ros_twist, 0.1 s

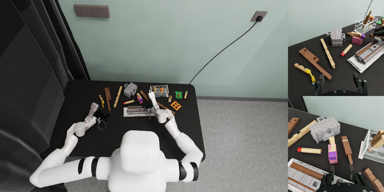R 570 -47 94, 75 40 -53, 47 -88 -1, 36. L 453 273 140, 78 -46 -42, -50 -87 1, 71. Camera -137 -11 1309, 53 0 -85, 3 -100 3

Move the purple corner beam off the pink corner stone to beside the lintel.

right_twist: {linear: {x: 0.015, y: 0.050, z: -0.031}, angular: {x: 0.03, y: 0.04, z: 0.13}}
right_gripper: {position: 0.036}
left_twist: {linear: {x: 0.007, y: -0.003, z: 0.007}, angular: {x: -0.03, y: -0.01, z: 0.02}}
left_gripper: {position: 0.071}
